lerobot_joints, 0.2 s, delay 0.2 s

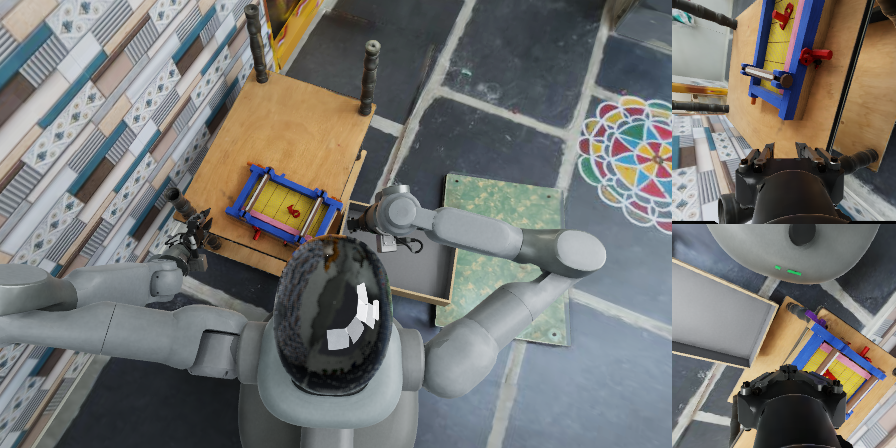R joints 35 42 -59 128 -15 22 -70, 358 -21 486, 20 32 -93, -29 92 25, 0. L joints 60 28 29 -131 -16 13 -32, 383 402 417, 82 -6 -56, -57 -4 -82, 34. Camera -41 0 1533, 36 2 -93, 9 -100 2
{"right_j1.pos": 34.9, "right_j2.pos": 42.2, "right_j3.pos": -58.6, "right_j4.pos": 127.8, "right_j5.pos": -14.8, "right_j6.pos": 22.0, "right_j7.pos": -69.7, "right_grip.pos": 0, "left_j1.pos": 59.7, "left_j2.pos": 28.3, "left_j3.pos": 29.2, "left_j4.pos": -130.9, "left_j5.pos": -15.5, "left_j6.pos": 13.0, "left_j7.pos": -31.9, "left_grip.pos": 35}

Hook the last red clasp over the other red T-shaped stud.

{"right_j1.pos": 37.8, "right_j2.pos": 42.1, "right_j3.pos": -61.1, "right_j4.pos": 127.8, "right_j5.pos": -14.5, "right_j6.pos": 21.7, "right_j7.pos": -68.0, "right_grip.pos": 0, "left_j1.pos": 62.4, "left_j2.pos": 34.6, "left_j3.pos": 7.1, "left_j4.pos": -127.7, "left_j5.pos": -15.1, "left_j6.pos": 13.9, "left_j7.pos": -5.3, "left_grip.pos": 36}
